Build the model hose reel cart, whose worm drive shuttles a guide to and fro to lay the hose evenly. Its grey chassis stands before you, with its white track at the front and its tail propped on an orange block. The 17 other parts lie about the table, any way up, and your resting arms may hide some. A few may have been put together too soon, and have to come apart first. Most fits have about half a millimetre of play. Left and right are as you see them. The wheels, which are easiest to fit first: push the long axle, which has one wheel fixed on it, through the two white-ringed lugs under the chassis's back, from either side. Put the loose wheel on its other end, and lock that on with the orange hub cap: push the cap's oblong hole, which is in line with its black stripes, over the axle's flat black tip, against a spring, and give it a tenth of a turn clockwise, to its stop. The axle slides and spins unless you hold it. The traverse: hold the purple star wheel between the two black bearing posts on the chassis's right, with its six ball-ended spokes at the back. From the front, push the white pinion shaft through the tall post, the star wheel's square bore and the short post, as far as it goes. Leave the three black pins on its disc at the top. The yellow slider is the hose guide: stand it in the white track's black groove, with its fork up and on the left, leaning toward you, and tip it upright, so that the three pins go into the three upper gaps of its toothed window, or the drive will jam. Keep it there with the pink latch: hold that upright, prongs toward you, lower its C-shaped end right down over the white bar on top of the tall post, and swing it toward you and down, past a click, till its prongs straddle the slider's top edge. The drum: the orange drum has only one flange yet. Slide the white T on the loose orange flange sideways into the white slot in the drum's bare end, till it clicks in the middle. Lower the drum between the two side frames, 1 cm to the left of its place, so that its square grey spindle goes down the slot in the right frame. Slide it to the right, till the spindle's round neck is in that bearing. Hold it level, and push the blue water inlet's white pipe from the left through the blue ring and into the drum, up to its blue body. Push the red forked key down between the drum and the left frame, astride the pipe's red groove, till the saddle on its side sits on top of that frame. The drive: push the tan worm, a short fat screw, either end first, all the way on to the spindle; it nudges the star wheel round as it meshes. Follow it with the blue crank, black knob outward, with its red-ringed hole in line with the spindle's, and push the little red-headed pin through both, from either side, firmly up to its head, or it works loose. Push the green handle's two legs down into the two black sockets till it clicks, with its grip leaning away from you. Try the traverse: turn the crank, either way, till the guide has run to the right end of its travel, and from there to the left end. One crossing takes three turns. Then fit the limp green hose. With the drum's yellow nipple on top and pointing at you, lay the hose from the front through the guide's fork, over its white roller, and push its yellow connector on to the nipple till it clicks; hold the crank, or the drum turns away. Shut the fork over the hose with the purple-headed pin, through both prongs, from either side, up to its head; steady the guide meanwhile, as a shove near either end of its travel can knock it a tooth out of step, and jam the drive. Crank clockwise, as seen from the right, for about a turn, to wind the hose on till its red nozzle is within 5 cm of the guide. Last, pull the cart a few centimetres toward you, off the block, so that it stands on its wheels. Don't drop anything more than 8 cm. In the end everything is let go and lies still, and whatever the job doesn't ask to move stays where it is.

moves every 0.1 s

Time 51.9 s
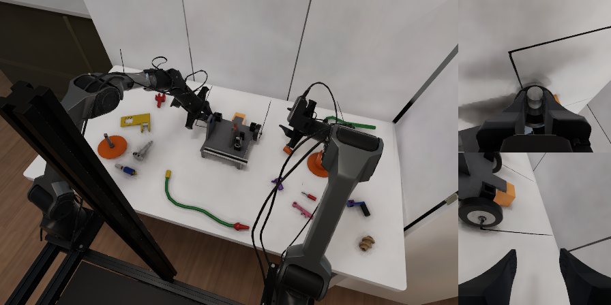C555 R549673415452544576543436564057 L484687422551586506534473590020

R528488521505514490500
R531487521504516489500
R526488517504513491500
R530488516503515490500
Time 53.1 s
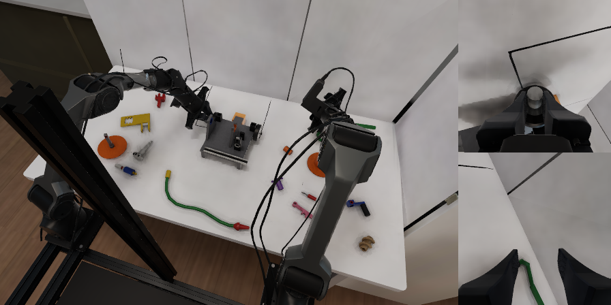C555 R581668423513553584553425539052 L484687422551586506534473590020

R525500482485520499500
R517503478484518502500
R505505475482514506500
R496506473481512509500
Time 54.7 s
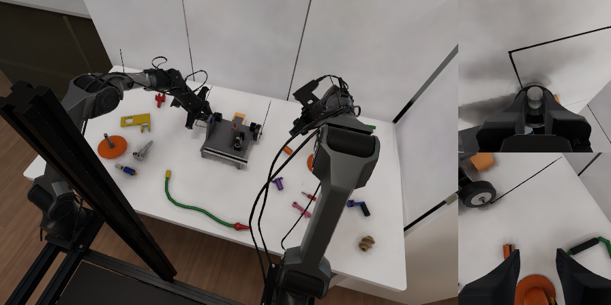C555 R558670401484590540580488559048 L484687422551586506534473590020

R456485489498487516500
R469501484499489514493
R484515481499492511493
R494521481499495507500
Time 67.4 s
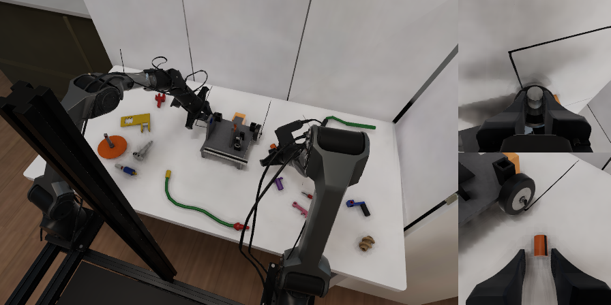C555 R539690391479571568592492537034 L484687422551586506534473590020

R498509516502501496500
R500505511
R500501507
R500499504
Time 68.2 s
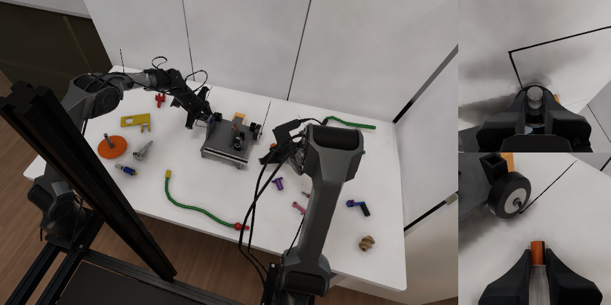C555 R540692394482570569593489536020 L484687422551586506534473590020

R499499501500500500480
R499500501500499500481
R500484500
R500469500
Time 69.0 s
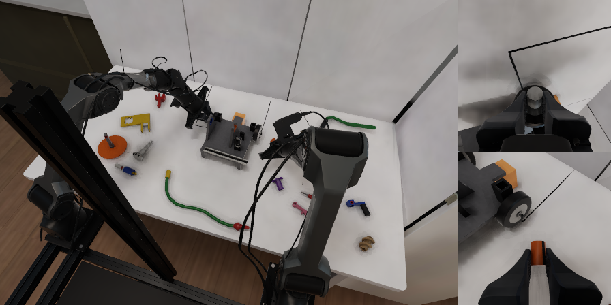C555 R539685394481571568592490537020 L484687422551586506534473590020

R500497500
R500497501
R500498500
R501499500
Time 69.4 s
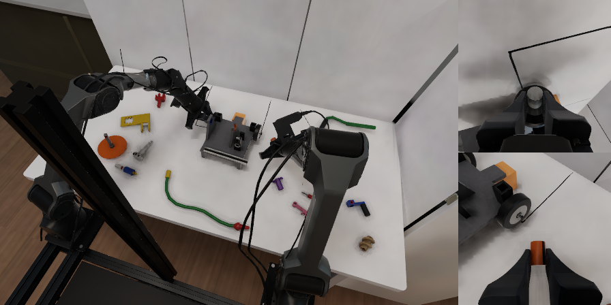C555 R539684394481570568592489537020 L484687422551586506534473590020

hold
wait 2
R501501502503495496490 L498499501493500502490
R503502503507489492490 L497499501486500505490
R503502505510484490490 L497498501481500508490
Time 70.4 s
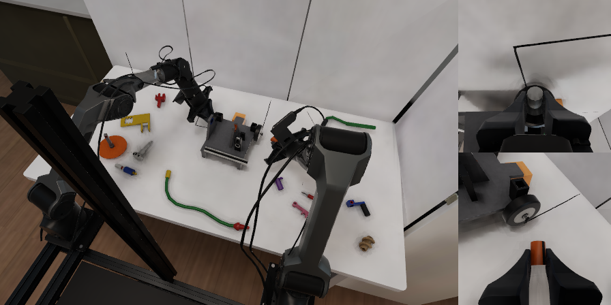C555 R540684397473564572576468557020 L484687422544589486537496593020

R501502507511481489490 L495499502
R501502507511481489490 L495499502
R500502506512481489490 L496499502
R500502506512481489490 L496499502
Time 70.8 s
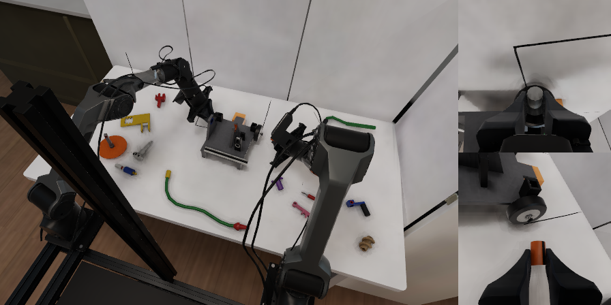C555 R540684398467560573560454565020 L484687422544589486537496593020

R500502506511481489490 L496499502
R500502506511482490490 L496499502
R500503505511482490490 L497499502
R497503504508486493490 L498499502
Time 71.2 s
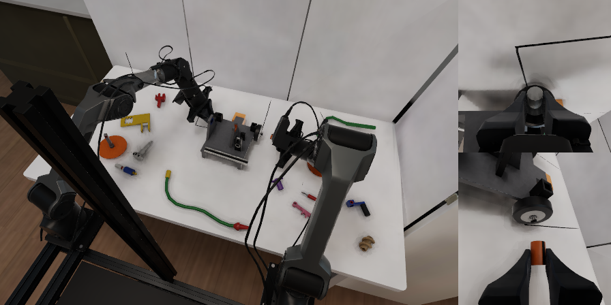C555 R539685401458555572537438569020 L484687422543589486536497593020

R495502504506490495490 L498499502
R492502504504493498490 L499499502
R491502504503495499490 L499499502
R491502503502496499490
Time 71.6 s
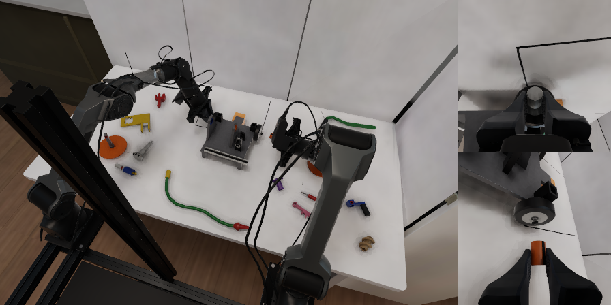C555 R538685402455554571529433569020 L484687422543589485536498593020

R493502501501497500490
R495502500
R497502500
R497502500
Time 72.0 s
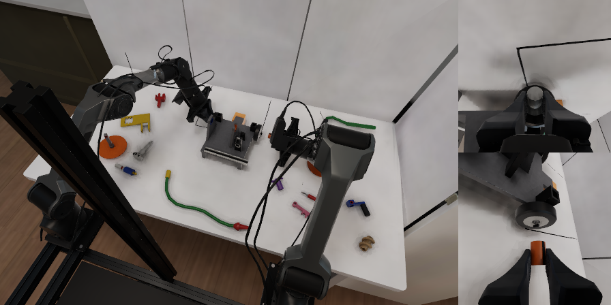C555 R537685402454554571527433569020 L484687422543589485536498593020

R497502500
R497502500
R498501500
hold
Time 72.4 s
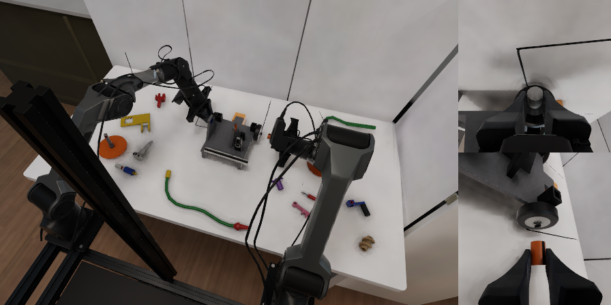C555 R537685402454554570528433569020 L484687422543589485536498593020

hold
hold
hold
L502499500506501498490
L503499499512501496490
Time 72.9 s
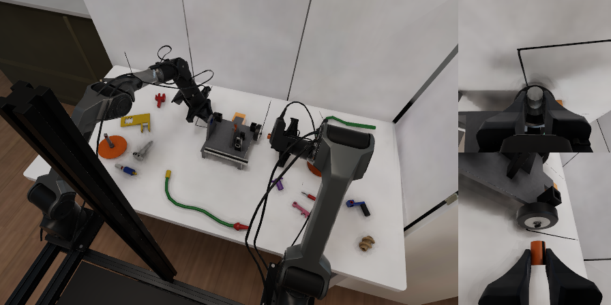C555 R537685402453553571528433569020 L483687422544589487535496594020

L503500500516501494490
L504500501518501493490
L506501501519501492490
L506501501519502492490
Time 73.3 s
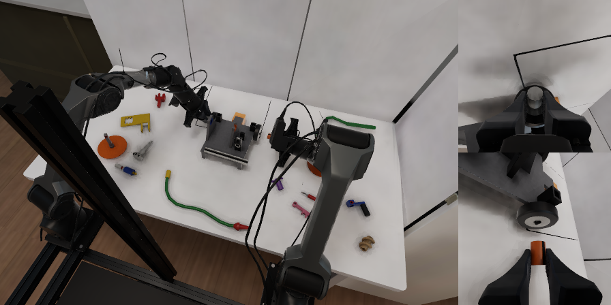C555 R537685402453553571528433569020 L482687422549587501534479592020

L507501500519502493490
L507501500519501493490
L507501500514501495490
L507501499508501498490
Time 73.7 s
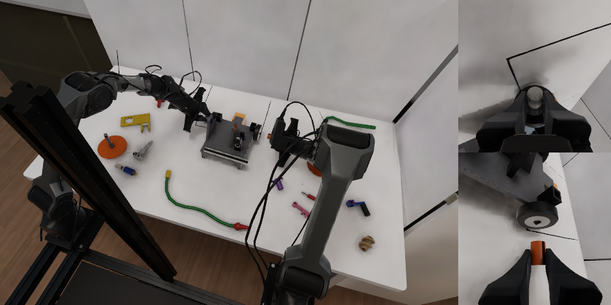C555 R537685402453553571528433569020 L482686423556581517533459585020

L506501498504501499490
L506501498
L506501498501501500520
L505501498501500500520
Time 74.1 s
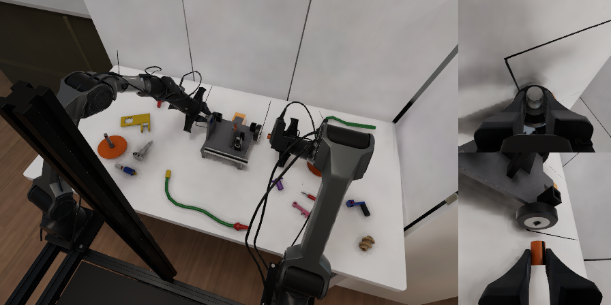C555 R537685402453553571528433569020 L483686423557580518532458585022

L505501498501500500516
L503503497
L500504496
L499505497
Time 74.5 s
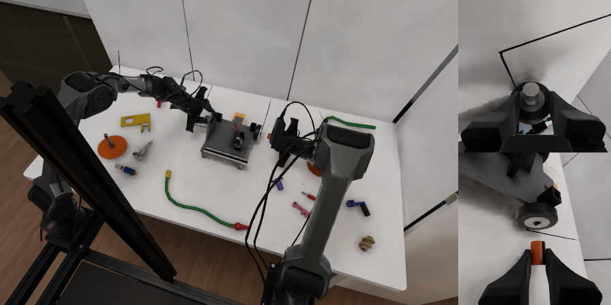C555 R537685402453553571528433569020 L484685423557579520531456585038

L498505497
L495504499
L492504501
L492504501493500503500
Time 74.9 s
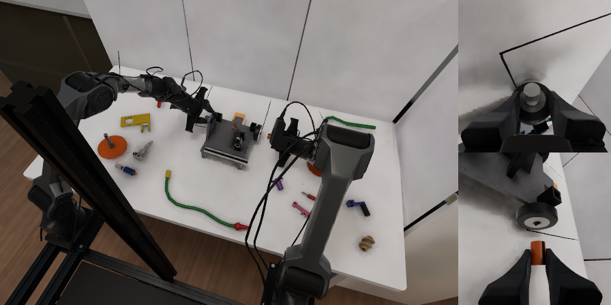C555 R537685402453553571528433569020 L484686423557579520532456584038

L493504500487500505500
L494503499482499507500
L493504498481500508500
L493504498480500509500
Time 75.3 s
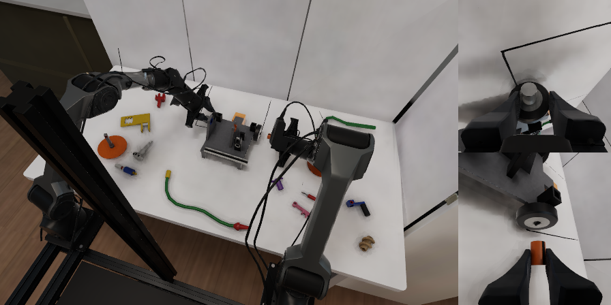C555 R537685402453553571528433569020 L484685424553585507534471590038

L493504497480500509500
L493504497480499509500
L492504496480499509500
L492504497486499507500
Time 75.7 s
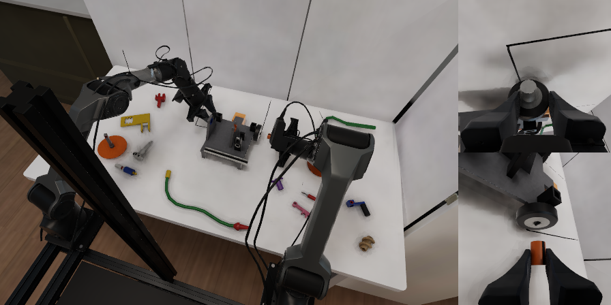C555 R537685402453553571528433569020 L485685423547588490536491593038

L491505497492499505500
L495504497496499503500
L500504497498500502500
L500504497498500502462
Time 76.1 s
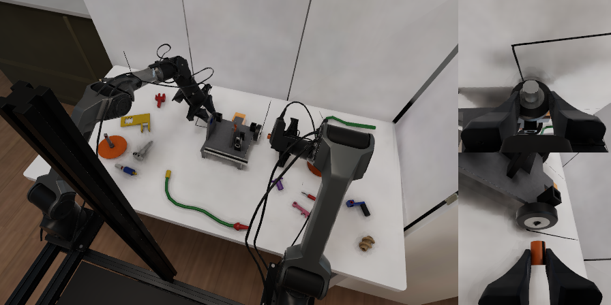C555 R537685402453553571528433569020 L484685423545588487536495593038

L499504497498500502462
L498503498498500502477
L498503500499500502482
L498503500499500501482
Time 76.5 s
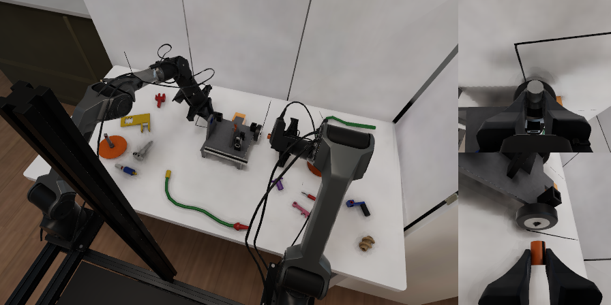C555 R537685402453553571528433569020 L484685422545588486536497593019

L499503500500499501482
L499503500
L498503500
L498503499
L499502499
L499502500505500498490
L500502500511500496490
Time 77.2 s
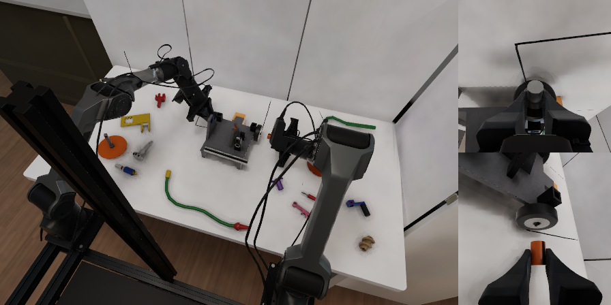C555 R537685402453553571528433569020 L484685422545588488536494593019

L500502501515500494490
L500503502517500493490
L500503502517500493490
L500503502517500493490
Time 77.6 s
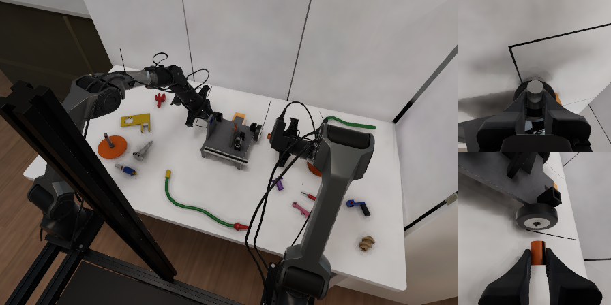C555 R537685402453553571528433569020 L484685422551586504535475590019

L500503502517500493490
L500504503518499493490
L499504503512500495490
L499503503507500498490
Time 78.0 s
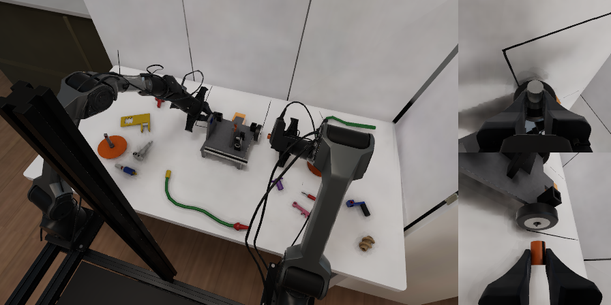C555 R537685402453553571528433569020 L484685422557580517533458585019

L499503502
L499503502
L499503502501499500520
L499503502501499500520
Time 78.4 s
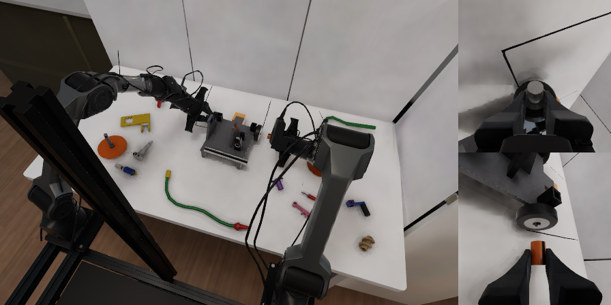C555 R537685402453553571528433569020 L484686422557580519533457584030

L499503502501499500516
hold
L502496500
L502496500
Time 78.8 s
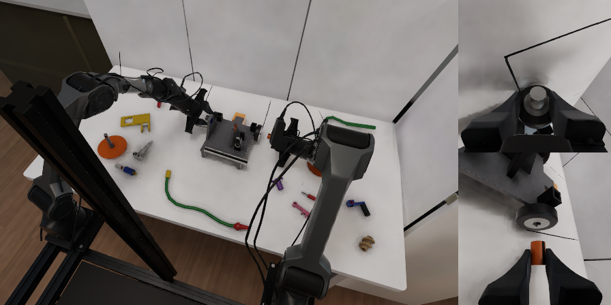C555 R537685402453553571528433569020 L484687422556580519533457584038

L501497500
L498497502
L495497503
L494498503494500502500
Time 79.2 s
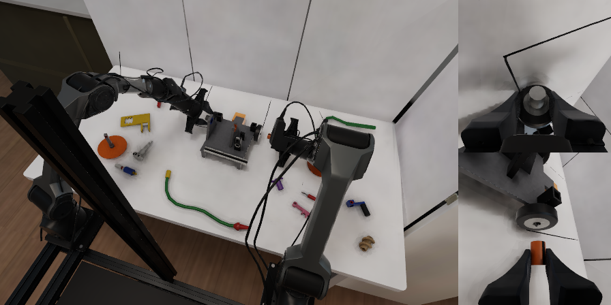C555 R537685402453553571528433569020 L484687422557580519533457584038

L495498502488500504500
L496498501483499506500
L495500499482500508500
L494502498481500509500
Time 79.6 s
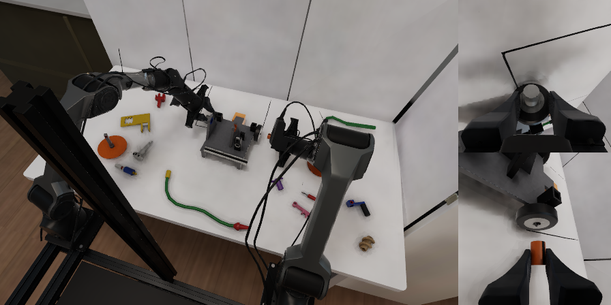C555 R537685402453553571528433569020 L484686424554584509533469589038

L494502497481500509500
L493502497481500509500
L492501497481499509500
L492501497487499507500
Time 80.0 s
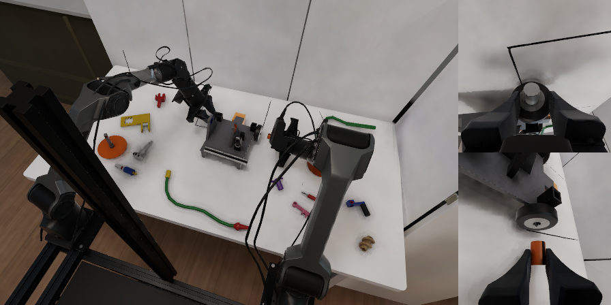C555 R537685402453553571528433569020 L484686423547588490536492593038

L492501498492499505500
L496502498496500503500
L499501498
L500501498
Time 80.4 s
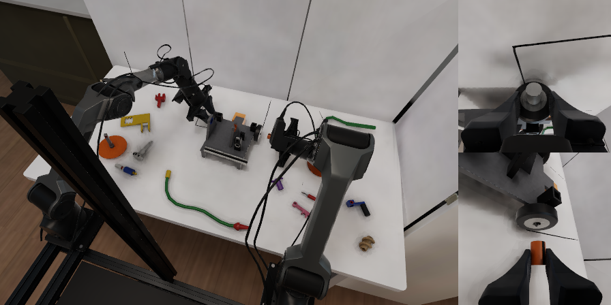C555 R537685402453553571528433569020 L484686423545588486536496593038

L500501498499500502462
L499501498499500502462
L499501497499500502477
L499501499500500501481
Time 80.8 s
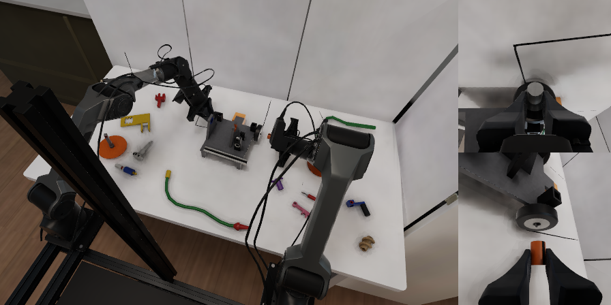C555 R537685402453553571528433569020 L484686422545588486536497593020

L498501499500500501481
L498501499500500502481
L498501499
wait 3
L500501500505499498490
L500500500511499495490
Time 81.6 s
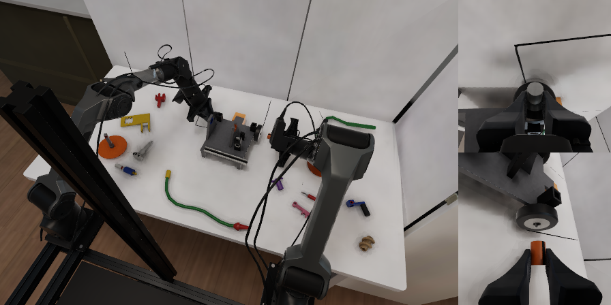C555 R537685402453553571528433569020 L484686422544589487536496593020

L500501500515500494490
L501502502517501493490
L501502503518501492490
L501502503518501492490
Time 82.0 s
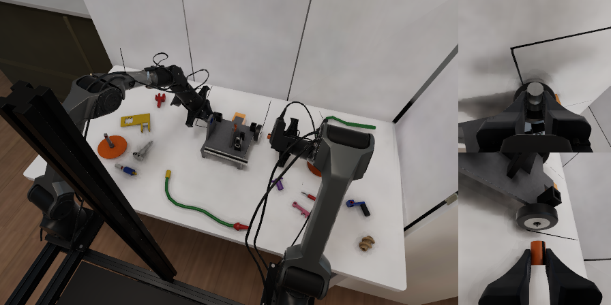C555 R537685402453553571528433569020 L484686422551586504534476591020

L501502503519501493490
L501503503518500493490
L500502503513501495490
L500502503508501497490
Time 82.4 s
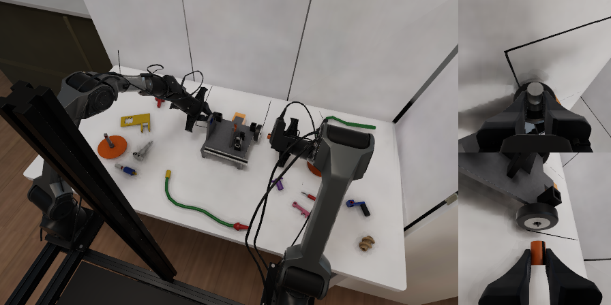C555 R537685402453553571528433569020 L484686422556581517532460586020

L500502502504500499490
L500502502
L500503502
L500503502
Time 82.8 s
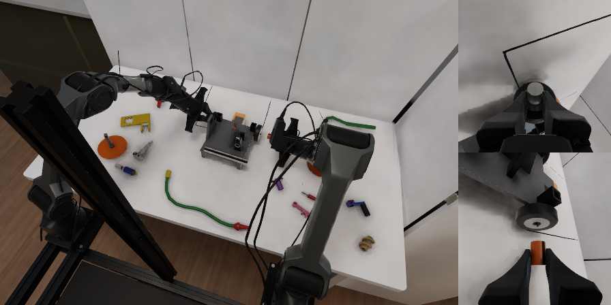C555 R537685402453553571528433569020 L484686422557580518533458585020

L500502502
L500502501
L500502501
L499502501
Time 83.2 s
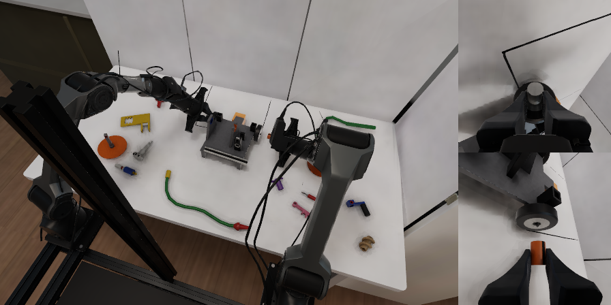C555 R537685402453553571528433569020 L484686422557580519533457584020

L499502501
L500502501
L500502501
L499502501
L499502501500500500520
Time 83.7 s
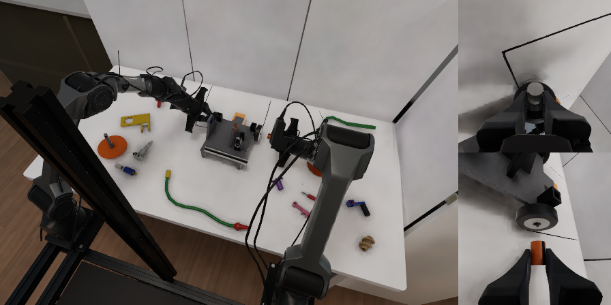C555 R537685402453553571528433569020 L484686422557580519533457584021

L500502501500500500520
L499502501500500500516
hold
L500497500
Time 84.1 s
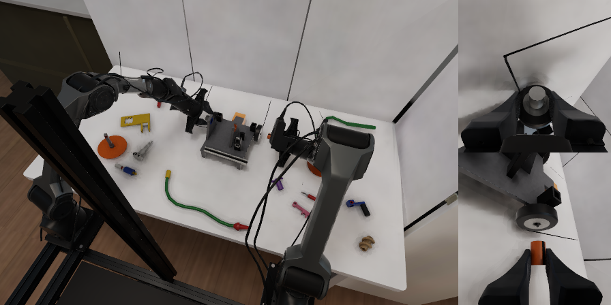C555 R537685402453553571528433569020 L484687422557580519532457584038

L500497500
L500497500
L497497502
L494498503
L494498504
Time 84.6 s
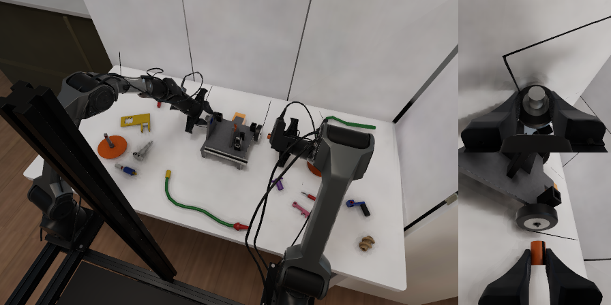C555 R537685402453553571528433569020 L484687422557580519533456584038

L495498502494499502500
L496498501488499505500
L497498501483499506500
L496500500482500508500
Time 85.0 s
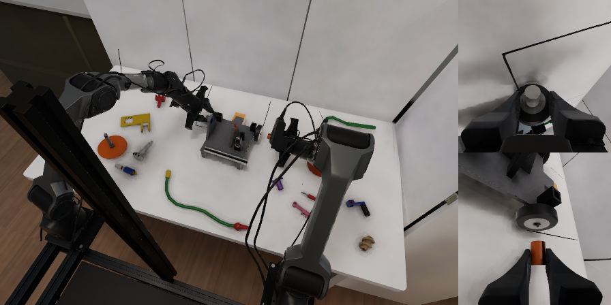C555 R537685402453553571528433569020 L484686423554583510534467588038

L495501498482500508500
L494501498482500509500
L494501499482499509500
L494500498481499509500
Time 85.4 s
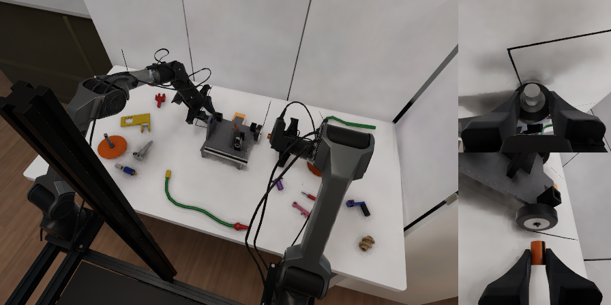C555 R537685402453553571528433569020 L484686423548588493536487592038

L493501499487499507500
L492501499493499504500
L496501498497500503500
L500501499
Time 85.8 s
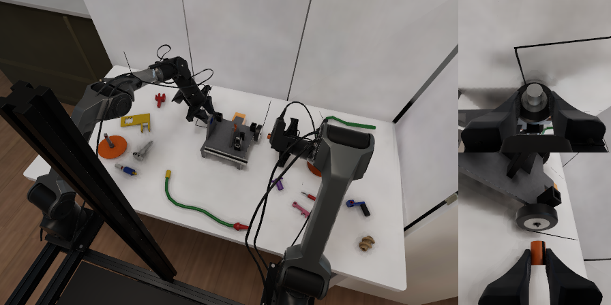C555 R537685402453553571528433569020 L484686422545588486536496593038

L502501498
L501501498500500501462
L500501498500500501462
L499501499500500501477
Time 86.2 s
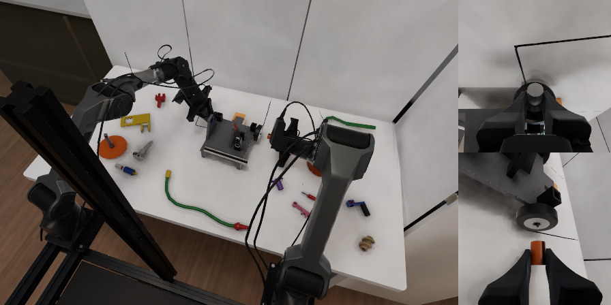C555 R537685402453553571528433569020 L484686422544588486536497593020

L499500499499500501481
L499500499499500501481
L499500499500500501481
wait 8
L500500500500500501520
L500501500500500500520
L500500500500500500516
